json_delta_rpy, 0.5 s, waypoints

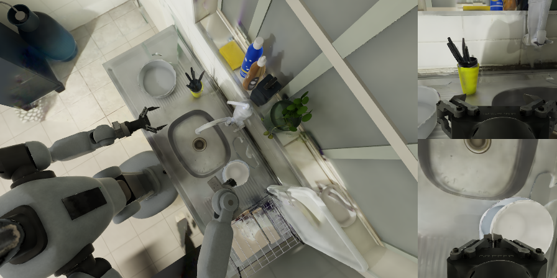R 533 -248 114, 21 3 -98, 97 14 21, 3. L 423 223 128, 96 -13 -25, -13 -99 0, 102. Camera 509 -86 1042, 6 8 -99, 85 -53 1

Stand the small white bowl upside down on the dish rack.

{"right": {"position": {"x": -30.6, "y": -17.8, "z": 153.5}, "rotation": {"roll": 30.3, "pitch": 1.7, "yaw": -10.8}, "grip": 0.00}}
